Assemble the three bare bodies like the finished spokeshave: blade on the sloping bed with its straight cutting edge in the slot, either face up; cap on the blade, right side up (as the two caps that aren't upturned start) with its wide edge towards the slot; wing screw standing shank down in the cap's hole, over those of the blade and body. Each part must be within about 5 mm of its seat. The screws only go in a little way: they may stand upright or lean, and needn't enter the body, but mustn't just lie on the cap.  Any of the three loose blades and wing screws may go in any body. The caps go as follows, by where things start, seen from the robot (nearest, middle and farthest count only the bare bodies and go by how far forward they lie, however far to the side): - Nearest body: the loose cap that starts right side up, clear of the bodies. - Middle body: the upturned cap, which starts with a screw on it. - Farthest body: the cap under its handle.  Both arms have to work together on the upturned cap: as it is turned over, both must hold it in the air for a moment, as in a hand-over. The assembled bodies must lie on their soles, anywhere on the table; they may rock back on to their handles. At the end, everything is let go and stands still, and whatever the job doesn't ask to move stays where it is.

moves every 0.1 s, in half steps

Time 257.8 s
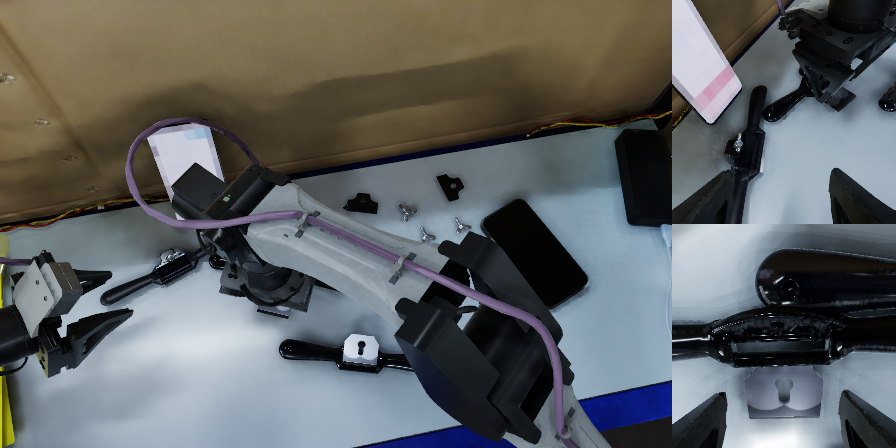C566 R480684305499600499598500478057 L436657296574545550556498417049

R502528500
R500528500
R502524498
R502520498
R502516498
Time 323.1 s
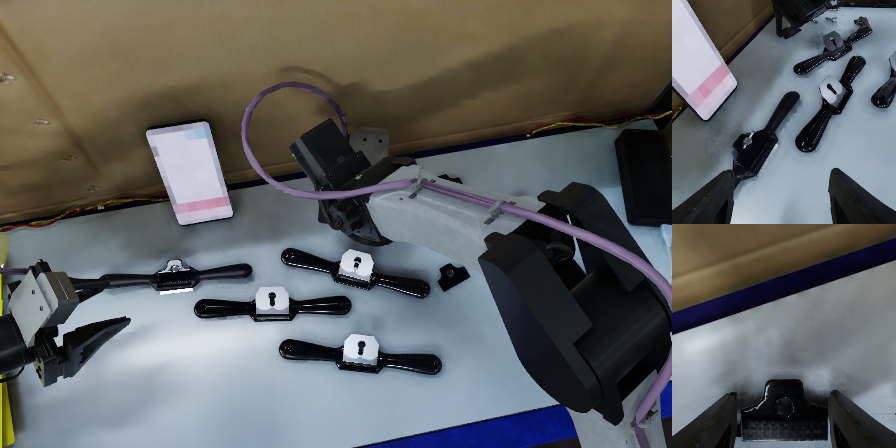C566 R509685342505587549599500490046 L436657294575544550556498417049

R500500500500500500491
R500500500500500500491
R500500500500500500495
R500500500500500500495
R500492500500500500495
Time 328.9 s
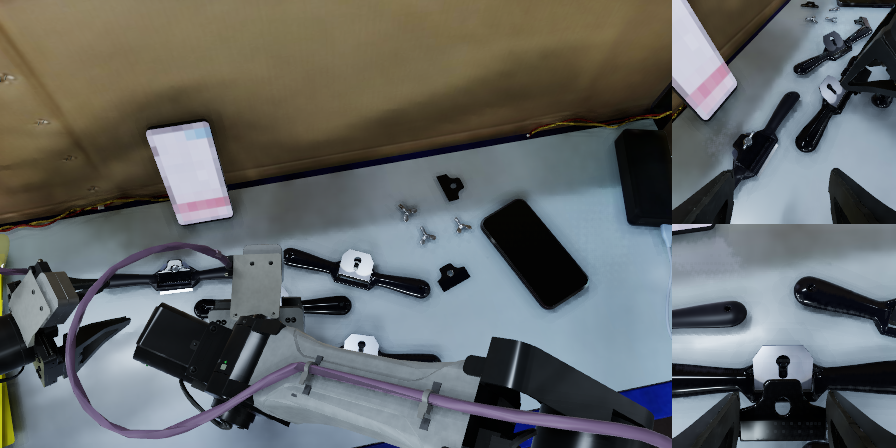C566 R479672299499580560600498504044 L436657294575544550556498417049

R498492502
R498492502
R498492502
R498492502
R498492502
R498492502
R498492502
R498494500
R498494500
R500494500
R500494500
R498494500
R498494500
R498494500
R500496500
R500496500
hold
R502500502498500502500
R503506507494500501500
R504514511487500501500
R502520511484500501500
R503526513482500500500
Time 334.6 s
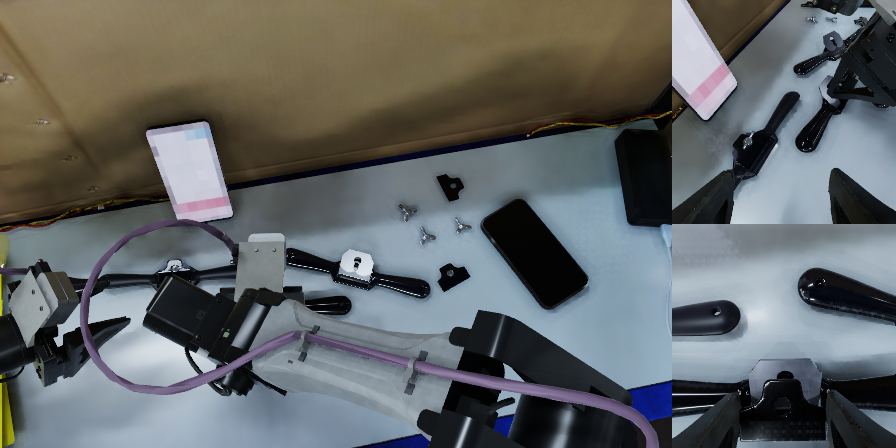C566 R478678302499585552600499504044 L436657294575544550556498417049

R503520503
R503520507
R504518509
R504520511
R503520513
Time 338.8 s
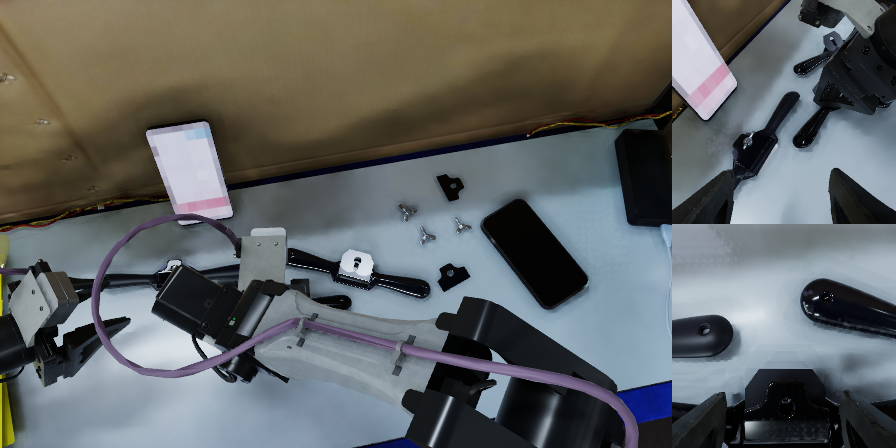C566 R478682305499586552600499505058 L436657294575544550556498417049

R501488513
R501470513
R501454506
R502440492
R502428480
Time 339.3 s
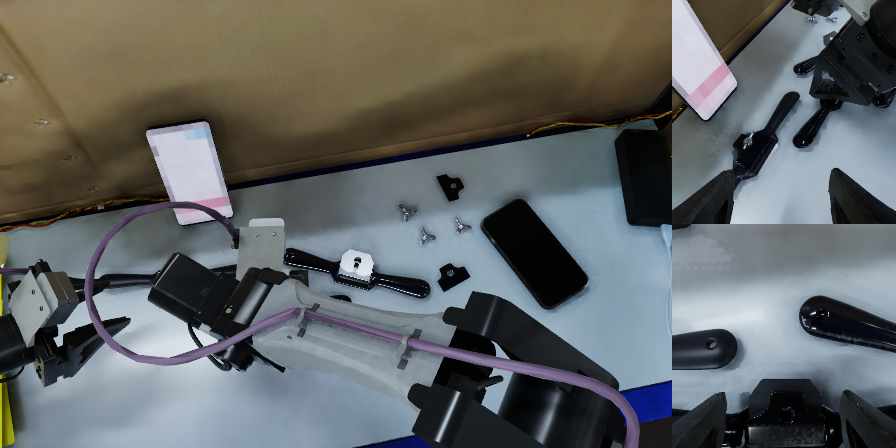C566 R479679307500586551600497504058 L436657294575544550556498417049

R504428474
R502426474
R496438479503502507500
R497452487503504507500
R497460495503504505500
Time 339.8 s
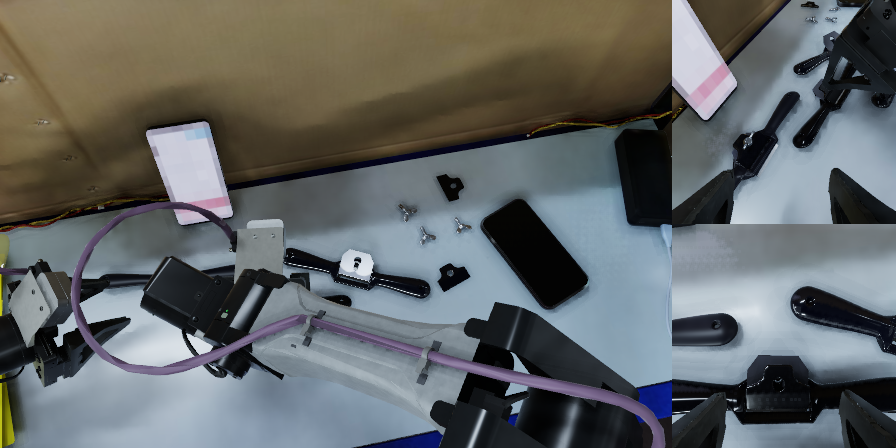C566 R479674304501587550600496506058 L436657294575544550556498417049

R497462497503504507500
R494462499505504507500
R497466497505504507500
R495466497505504507500
R497466497505504507500
R497466497505504507500
R497466497505502507500
R497466497505502507500
R497466497505502505500
R497466497505502505500
R497466497505502507500
R497466497505502507500
R497466497505502505500
R497466497505502505500
R497466497505502505500
R497466497505502507500
R497466497505502507500
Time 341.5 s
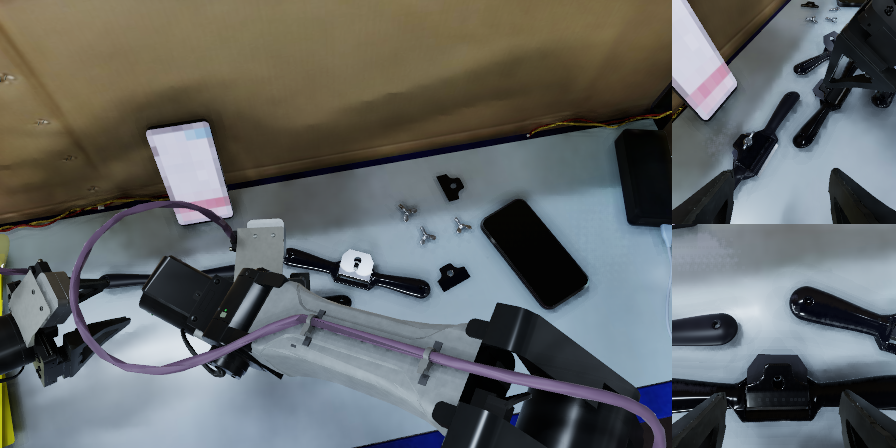C566 R479673304501587550600496505058 L436657294575544550556498417049

R496468499505502505500
R498472498503502505500
R498476498
R498476498
R498476500
R512476501503500505500
R526474502501496504500
R556476506499490504500
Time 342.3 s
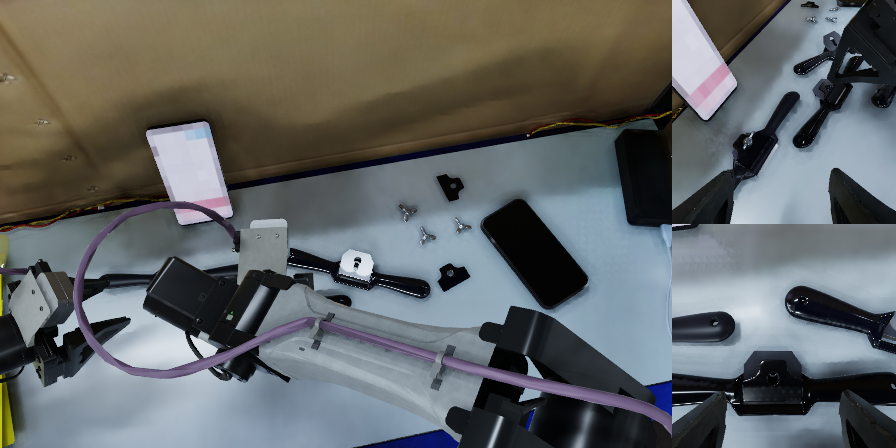C566 R482672303500587550600496506058 L436657294575544550556498417049

R573476512497484503500
R578478517497480503500
R574480518499476504500
R568484515499474506500
R569486513497472505500
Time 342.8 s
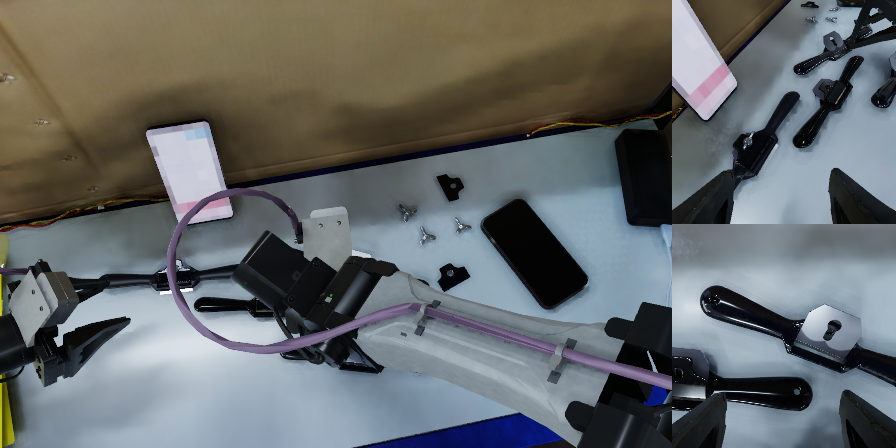C566 R500671305497588547599495515058 L436657294575544550556498417049

R545486512499476506500
R545488512499474506495
R551492511499472506495
R570496507497470503500
R553492510499478504500
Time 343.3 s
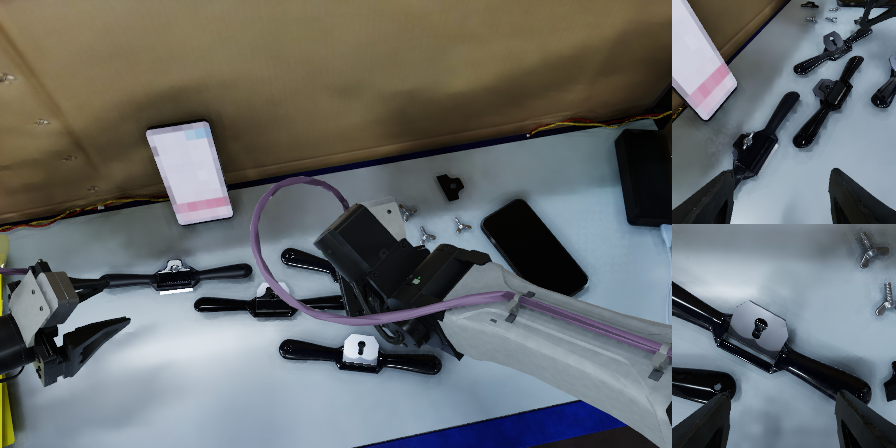C566 R515671308492590543597496526054 L436657294575544550556498417049

R547494510499476506500
R549500509499472506500
R566506506497470505500
R552500507499476504500
R536498506501474506500
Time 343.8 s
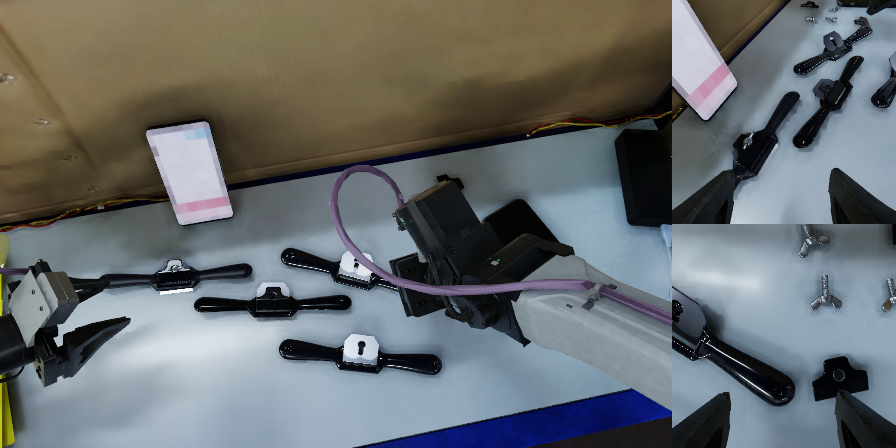C566 R528672310488591539594497535054 L436657294575544550556498417049

R528500504501474506500
R533504501501476506500
R534504503501480504500
R522500503501482504500
R514498501503484507500
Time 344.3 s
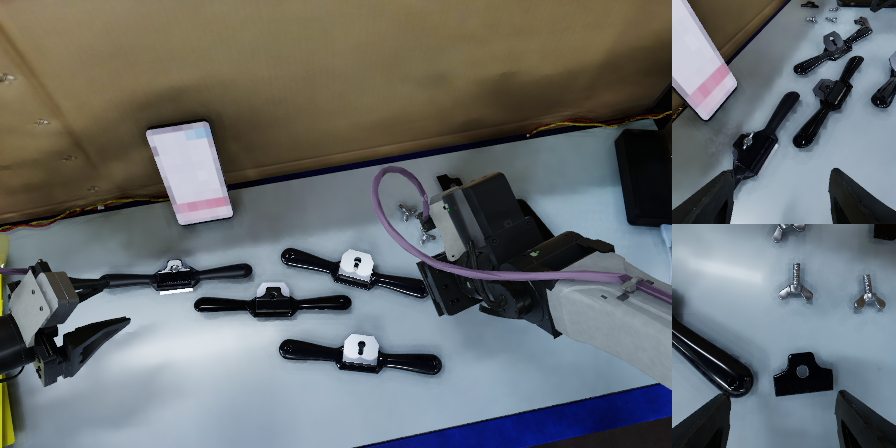C566 R536674311485592536590498543054 L436657294575544550556498417049

R504496499503486507500
R505496497503488507500
R504496499503490505500
R510496500501492504500
R512498501501492504500
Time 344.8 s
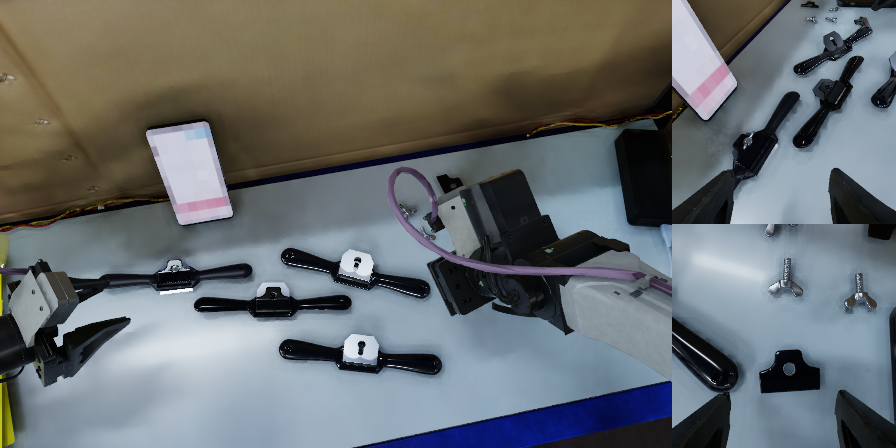C566 R539675311483592535588498547054 L436657294575544550556498417049

R510498500501492506500
R505498497501492506500
R499498496501494506500
R495496495501494504500
R495496495501496504500
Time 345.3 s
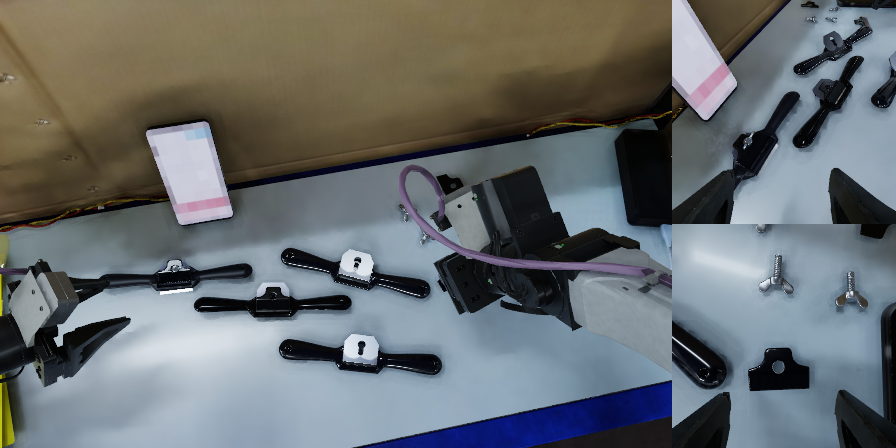C566 R540675312482592534587499549054 L436657294575544550556498417049

R495496495501496504500
R495496495501496504500
R495496495501496504500
R495496495501498504500
R495496495501498506500
R495496495501498506500
R495496495501498506500
R495496495
R495496495
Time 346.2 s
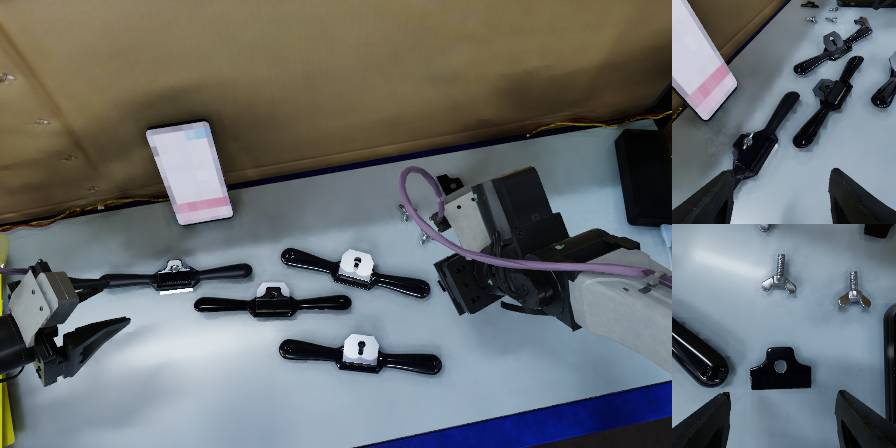C566 R540675312482592534587499550054 L436657294575544550556498417049

R497496497
R498496502
hold
hold
hold
R500506502
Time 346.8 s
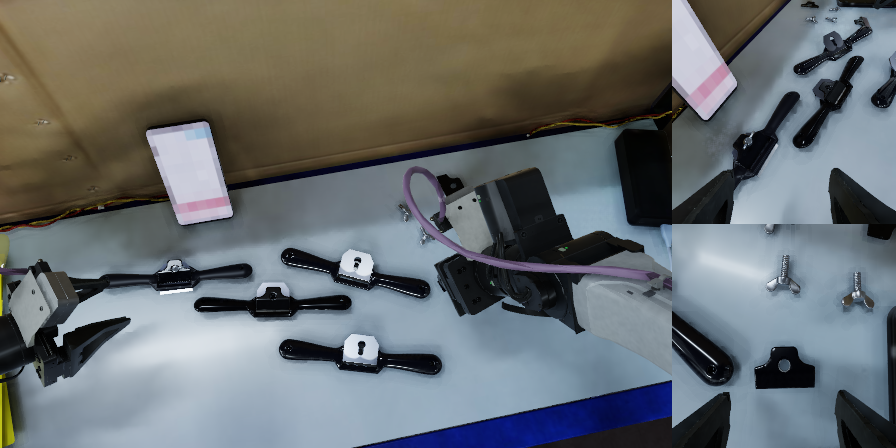C566 R540674311479592534587501550054 L436657294575544550556498417049

R500512502
R500514502
R500518502
R499522504
R500528502498498498500
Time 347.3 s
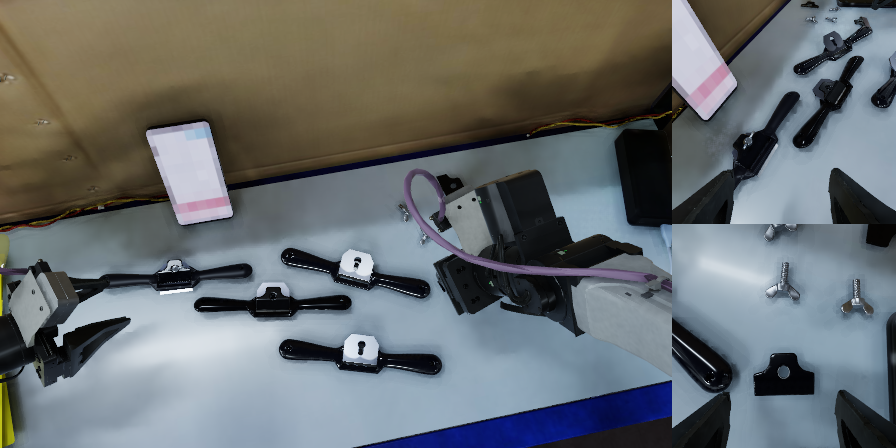C566 R539675312479591536586501550054 L436657294575544550556498417049

R500534500
R500534500
R500532502
R499528504
R500528502
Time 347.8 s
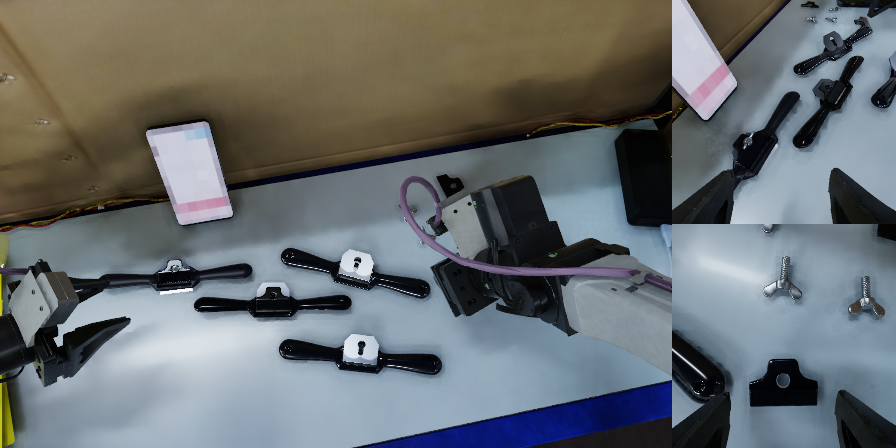C566 R539679313479591536586500551054 L436657294575544550556498417049

R500530500
R500534500
R500534498
R500532500
R500530500
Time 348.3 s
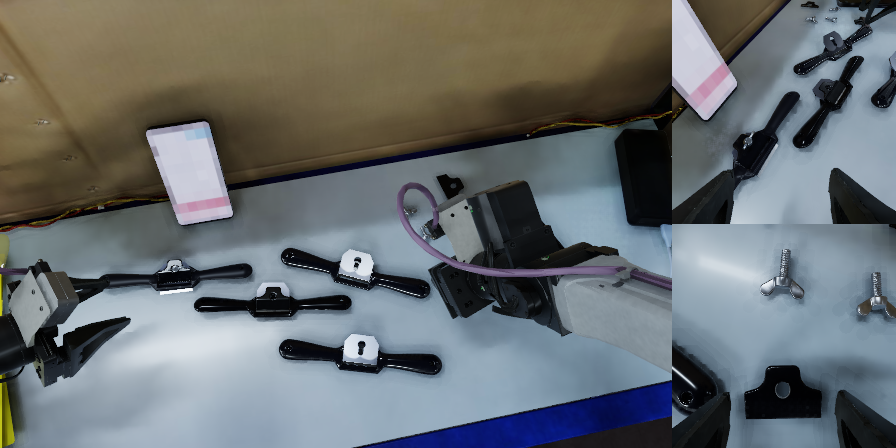C566 R539682313479591536586500551054 L436657294575544550556498417049

R500530500
R500530498
R501530496
R501526496
R501524496
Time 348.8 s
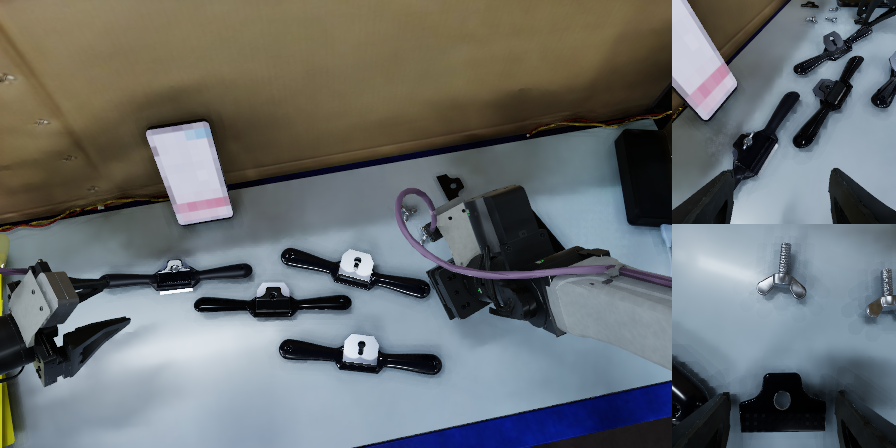C566 R539685313479591536586500551054 L436657294575544550556498417049

R501520496
R501518496
R501518494
R502518492
R502518492
R504518493495498497500
R504518493495498497500
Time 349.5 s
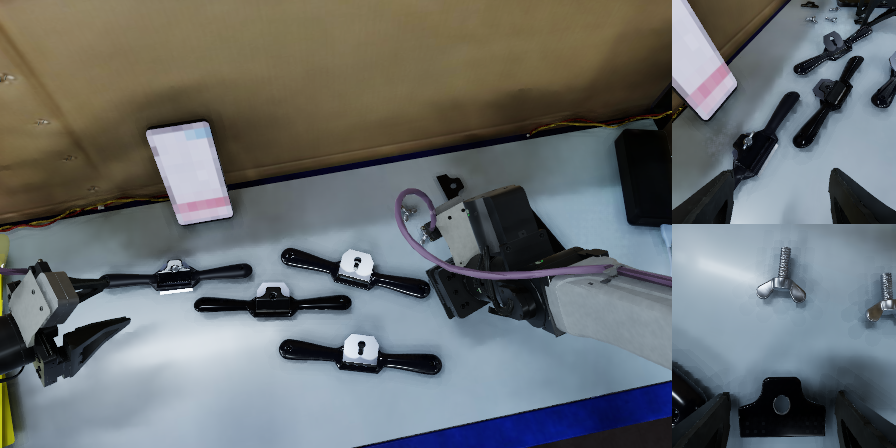C566 R538685314478591537586500551054 L436657294575544550556498417049

R502518492495498497500
R502518492494500499500
R502518492494500499500
R502518492494500499500
R504518493495500497500
R504518493495500497500
R504518493495500497500
R504518493495500497500
R504518493495500497500
R503508497495500497500
R500500498495500497500
